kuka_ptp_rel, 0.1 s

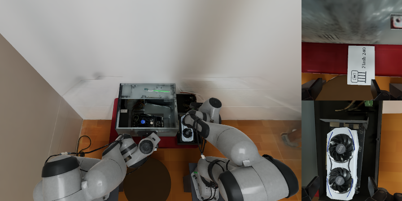R joints -8 -27 22 -169 28 143 -11, 317 -280 119, 3 11 -99, 0 -99 -11, 89. L joints -6 -21 -71 -168 -23 162 -56, 177 39 68, 24 0 -97, 1 -100 0, 89. Camera -89 17 1222, 48 0 -88, 0 -100 0

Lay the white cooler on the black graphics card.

R: PTP_REL {A1 -0.01, A2 0.06, A3 -0.02, A4 0.01, A5 -0.02, A6 0.04, A7 -0.02}
R: GRIP(89.6)
L: GRIP(89.3)
